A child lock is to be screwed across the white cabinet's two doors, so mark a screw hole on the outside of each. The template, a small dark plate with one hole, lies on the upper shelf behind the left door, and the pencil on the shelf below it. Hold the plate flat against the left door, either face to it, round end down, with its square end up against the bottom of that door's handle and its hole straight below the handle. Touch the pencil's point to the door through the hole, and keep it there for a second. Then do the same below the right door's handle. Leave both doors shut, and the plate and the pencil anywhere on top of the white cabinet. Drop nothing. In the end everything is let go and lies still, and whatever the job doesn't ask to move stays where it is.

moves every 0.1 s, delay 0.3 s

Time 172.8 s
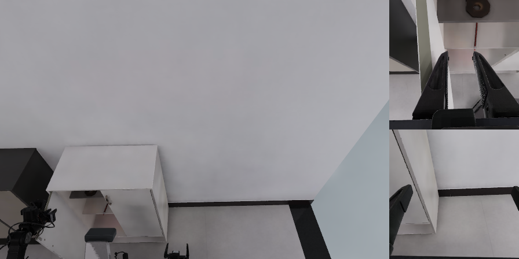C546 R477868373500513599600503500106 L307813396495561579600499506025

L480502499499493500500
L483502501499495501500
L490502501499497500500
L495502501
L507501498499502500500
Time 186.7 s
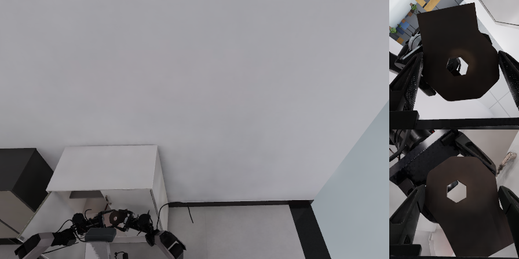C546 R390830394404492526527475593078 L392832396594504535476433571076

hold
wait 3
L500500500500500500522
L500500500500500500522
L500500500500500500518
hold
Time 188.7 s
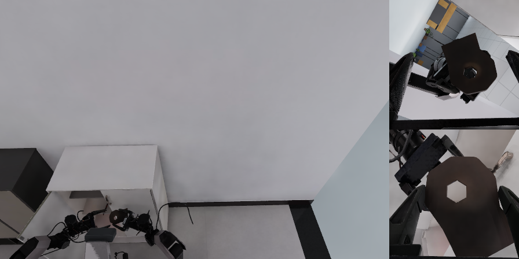C546 R389833398405497532530463588078 L372848402587515547490412546097

R485530514518505473490 L469552531516493529500
R488529511518503473490 L469551533515493530500
R490528509518502472490 L470552531513495531500
R493527507517500471490 L474550531512497532500
R494525505516499471490 L476550532511498532500
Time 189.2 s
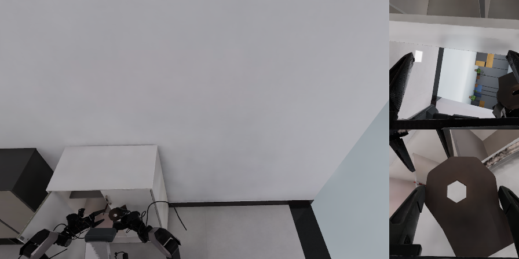C546 R383847406416525548513423562078 L357872417565536567536408514097

R496523504515498471490 L480548533511499532500
R496522503515496470490 L481547536511500532500
R498520502515495470490 L483546536510501532500
R500520501514494470490 L482547536510501533500
R501518499513493470490 L483544532508501531500
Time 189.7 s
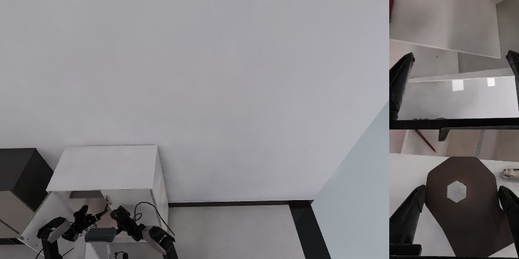C546 R381859409435547560466412533078 L345896433537551577583444497097

R502516499513492469490 L483542528506500529500
R502512499511492471490 L488530520504500520500
R502511499509493474490 L492520512503500512500
R501507499507495482490 L495508506502499506500
R500505498504496488490 L497502503
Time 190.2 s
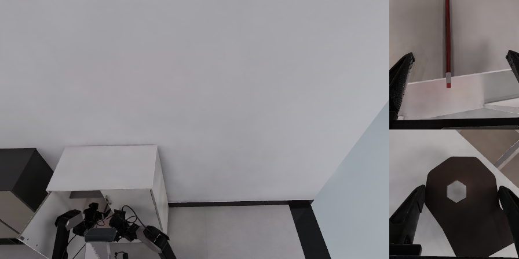C546 R383867410457560567421439505078 L336916447511555583599494490097

R500502499502498494490 L499499502
hold
hold
hold
hold
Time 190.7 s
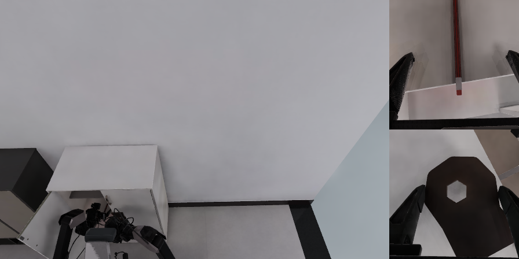C546 R384869410465562570411455496078 L335918449508554584600500491097

hold
L500507508500500500460
L500515515500500500460
L499516513500500500460
L500514507499501500461
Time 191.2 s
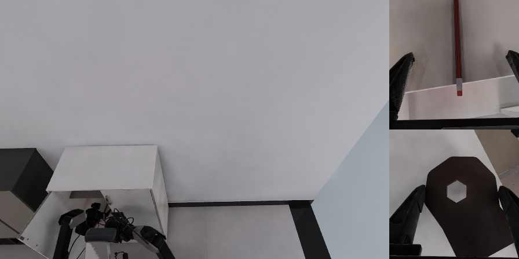C546 R384869410465562570411455496078 L335918450508553585600500491083

L501510504499501500474
L500510503500500500489
L500507501
L499504500
hold
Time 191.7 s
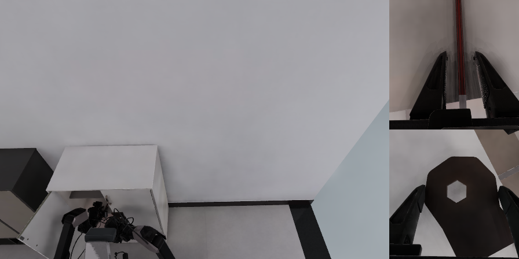C546 R384869410465562570411455496078 L335924454508553584600500491026

hold
L500500500500500500474
L500500500500500500474
L500500500500500500488
L500500500500500500494
